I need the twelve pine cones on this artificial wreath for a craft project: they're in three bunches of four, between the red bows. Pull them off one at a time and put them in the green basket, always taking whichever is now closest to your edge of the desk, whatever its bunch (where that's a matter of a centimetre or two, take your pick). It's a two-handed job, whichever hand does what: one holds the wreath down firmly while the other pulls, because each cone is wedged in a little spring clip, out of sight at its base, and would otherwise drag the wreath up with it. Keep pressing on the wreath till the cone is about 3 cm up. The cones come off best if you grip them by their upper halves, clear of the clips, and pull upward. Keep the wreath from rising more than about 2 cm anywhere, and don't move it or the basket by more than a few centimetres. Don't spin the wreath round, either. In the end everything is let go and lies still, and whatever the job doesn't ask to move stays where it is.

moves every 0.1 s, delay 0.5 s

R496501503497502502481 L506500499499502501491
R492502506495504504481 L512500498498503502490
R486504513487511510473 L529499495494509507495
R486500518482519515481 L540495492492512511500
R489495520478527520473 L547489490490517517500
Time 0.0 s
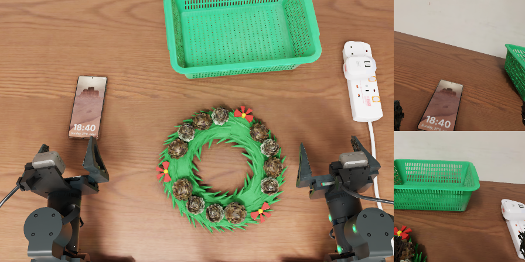C571 R567680310490511599599488512094 L444680307493512599597477510093

R495490521479533522481 L547487489488519521500
R495488519481535525473 L545489489486521523500
R490487519483535526481 L546490489486524523500
R485488518484533528473 L546490489486526522500
R480489518484532529481 L548492488486528521500
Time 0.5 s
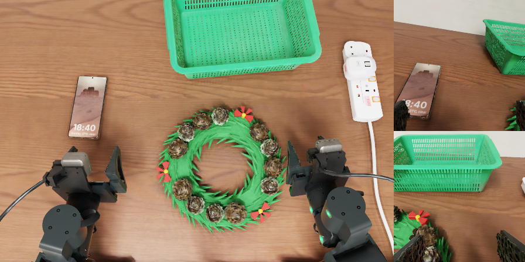C571 R557687312489533594599496513052 L458685304511524597598483493084

R477494517483531529500 L551493486485531519500
R472496517482529530500 L554494485483533518500
R470500515480528530500 L556495483482534518500
R469503513478528529500 L558496481482535517500
R467505512478527529500 L561497478482535516500
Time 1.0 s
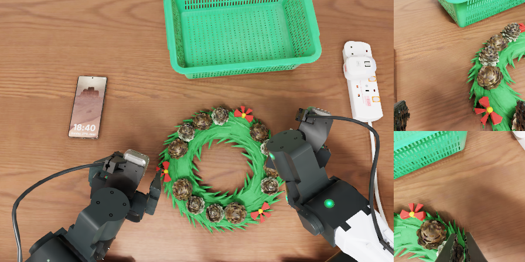C571 R553690317513569571596510473002 L478686298529555578592507461084

R465507511477527529500 L562498476482535515500
R464509510476526528500 L562499477483531513500
R461511509475526528500 L559501477485528511500
R462511507478523525500 L550500480488522507500
R463510505480520522500 L543499483491517504500
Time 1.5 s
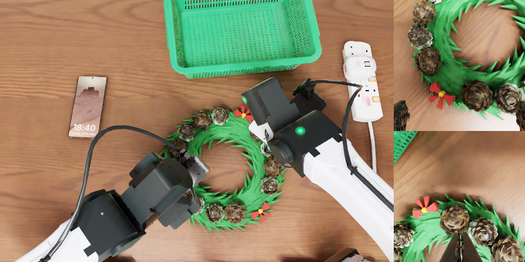C571 R544692320512591539575517436000 L497690290531585542564514424084

R471506504486515516500 L531497488494512501500
R478503505491511512500 L524497491496508500500
R487499504495507508500 L515496495498505499500
R492497505498505505500 L511496498499504498500
R495497505499503503500 L509496499499503498500
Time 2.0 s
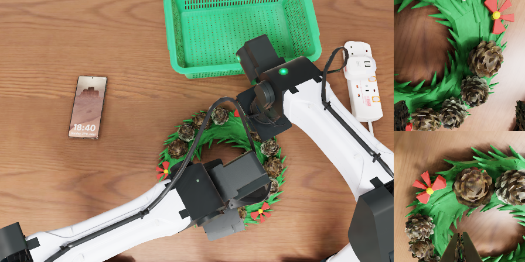C571 R533697323492600505547508412000 L517693281520597510531504405084

R496497506500502502500 L509496500499502498500
R497497506 L508496500
R497497506 L508496500
R497497506 L508496500
R498498506 L508496500
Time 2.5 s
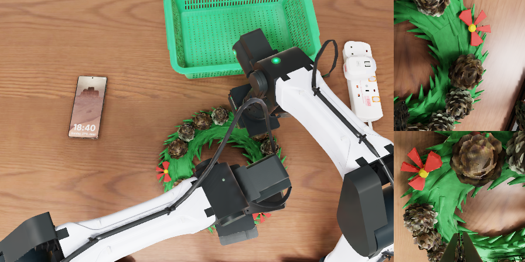C571 R527699323482598496537503407000 L523693279518598505524500403084

R498498506 L508496500
R498498506 L507496500
R498498506 L504498500
R498498505 L502499499
R498498506
R498498505
R498498504
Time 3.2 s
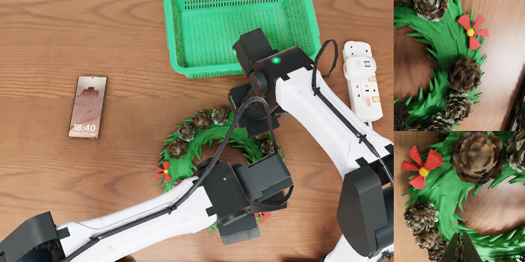C571 R527699323481598496537504407000 L524693279520598504523500403084

R499499504
R499499503
R499499503
R499499503
R499499503
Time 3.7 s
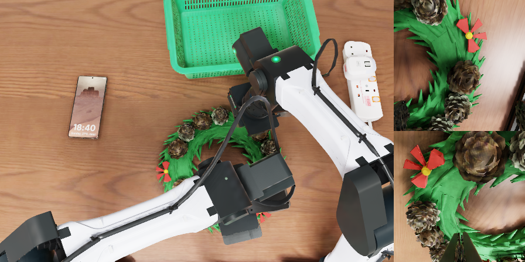C571 R527699324481598497537504407000 L525692279520598504523499403084

R499499503
R499499503
R500500502
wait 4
R501505501
R501510502
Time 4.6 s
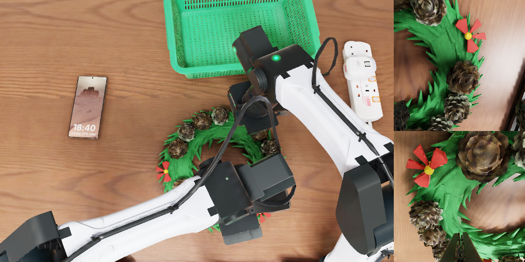C571 R526699324480598497536504407000 L525692279520598504522499402084

R502524501 L501505500
R502537500 L502510500
R505544493496500499500 L503524500
R505543490495500498500 L501536500
R504531491497500499500 L493544497499500503500
R503522491 L489545495498500505500
R509523485495499496500 L490534496499500504500
R515529479492499492500 L491525496499500503500
R520536474490499489500 L492516497
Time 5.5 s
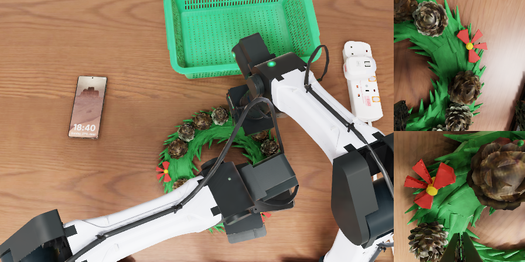C571 R526710327480598498535505406000 L528696280524597506522500402084

R525543469487499487500 L492512497
R531552462485499484500 L491511497
R537561456482499481500 L491511497
R536558458483499481500 L492510497
R535555459483499481500 L492509497
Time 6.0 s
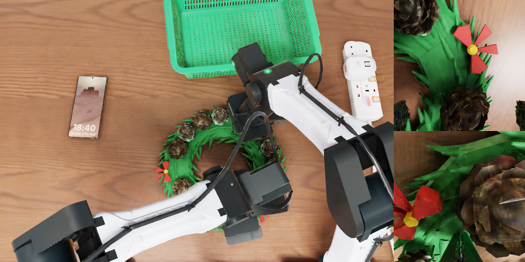C571 R527714326480598496535504406000 L528706279522597505522500402084

R535555459484499481500 L492509497
R535555460484499482500 L492509497
R535555460484499482500 L492509497
R535555459484499481500 L492509497
R535555459484499481500 L494507498
R535555459484499481500 L497504499
R535555459484499482500 L499502500
R535555459484499481500
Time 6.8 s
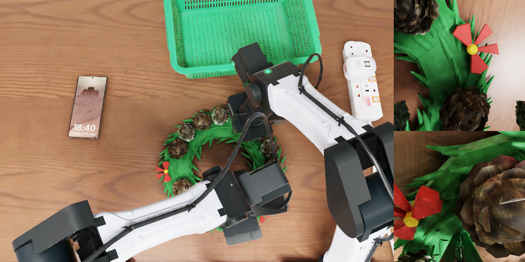C571 R527714326480598496535504406000 L527707279522597505522500402084

R535555458483499481500
R535555459484499481500
R535555460484499482500
R535555459484499482500
R535555459484499481500
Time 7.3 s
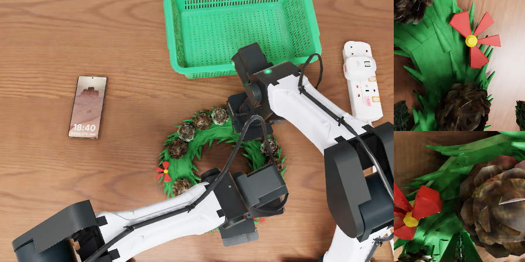C571 R527714326480598496535504406000 L526708279521598504522499402084

R539560454482499479500 L499500501500499500486
R543564449480499477500 L499500501500499500486
R543564450480499478500 L500500501500499500460
R543564450480499478500 L500499501500499500460
R543564450480499478500 L500499501500499500460
R543564450480499478500 L500499501500499500464
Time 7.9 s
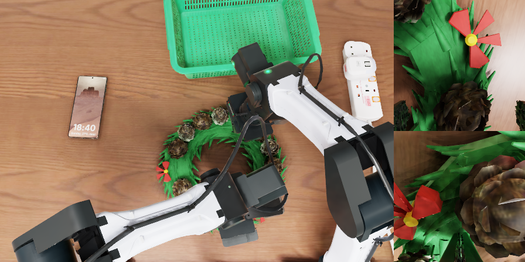C571 R527714326480598496535504406000 L526709279520598504522499402080

R543564450480499478500 L500499502501499500465
R543564450480499478500 L500499502501499500465
R543564450480499478500 L500499502501499500466
R543564450480499478500 L504493503501499498490
R543564450480499478500 L508487504502499495490
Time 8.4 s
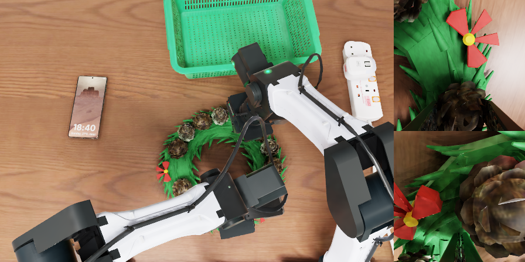C571 R527714326480598496535504406000 L526709278521598503521499402035

R543564450480499478500 L510481505502500495490
R543564450480499478500 L511475505503500494490
R543564450480499478500 L511468506503499494490
R543564450480499478500 L511462506503499494490
R543564450480499478500 L512450507503499493490
R543564450480499478500 L511443507504500492490
R543564450480499478500 L500442518505500492490
R543564450480499478500 L486446528506500493490
R543564450480499478500 L467456544508500494490
R543564450480499478500 L455463556510501495490
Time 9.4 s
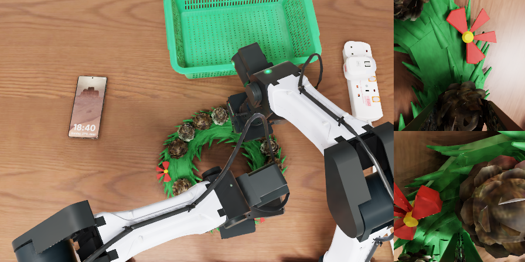C571 R527714326480598496535504406000 L525706278519598502521498402035

R543564450480499478500 L446472560511503496490
R543564450480499478500 L442480559511506498490
R543564450480499478500 L445487560511508500490
R543564450480499478500 L450490563511509500490
R543564450480499478500 L465491570512510500490
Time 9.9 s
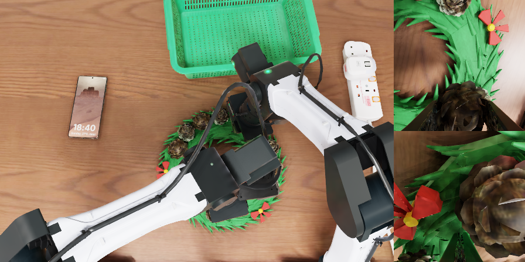C571 R527714326480598496534504406000 L518691287521597507525502403035

R543564450480499478500 L479491579513510500490
R543564450480499478500 L498489585513509500490
R543564450480499478500 L508488586513508500490
R543564450480499478500 L520488586513506499490
R543564450480499478500 L525490585513504500490
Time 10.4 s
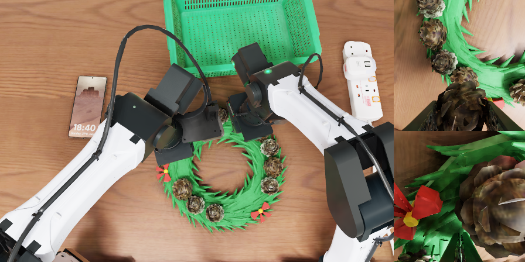C571 R527714326480598496534504406000 L494687314521596521527515405035

R543564450480499478500 L527498584513503500490
R543564450480499478500 L527505582512502501490
R543564450480499478500 L524521574511501501490
R543564450480499478500 L522534566510500501490
R543564450480499478500 L516544548508500501490
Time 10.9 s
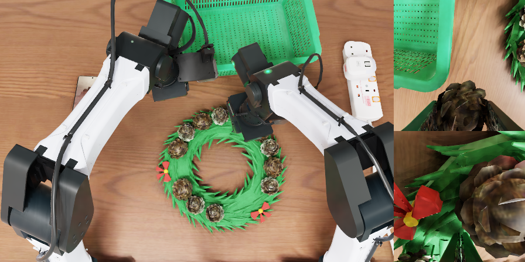C571 R527714326480598496534504406000 L495687348521592532520528406035

R543564450480499478500 L511547535506500501490
R543564450480499478500 L506539523504501501490
R543564450480499478500 L506530518503501500490
R543564450480499478500 L505516515503501500490
R543564450480499478500 L505506513504500499490
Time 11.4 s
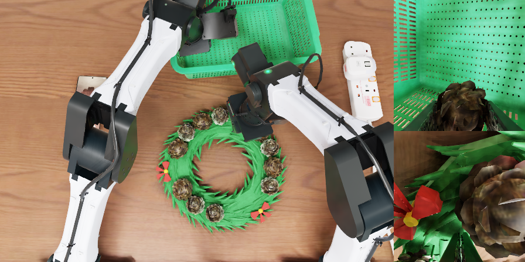C571 R527714326480598496534504406000 L506699379521587544518541410035

R543564450480499478500 L503500510503500499490
R543564450480499478500 L502500507
R543564450480499478500 L502500505
R543564450480499478500 L501500504
R543564450480499478500 L501500504
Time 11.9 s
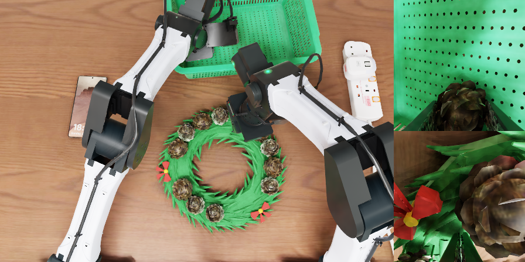C571 R527714326480598496534504406000 L508717386520587546517543411035

R543564450480499478500 L501500504
R543564450480499478500 L501499504
R543564450480499478500 L501500504
R543564450480498478500 L501500503
R543564450480499478500 L501500503
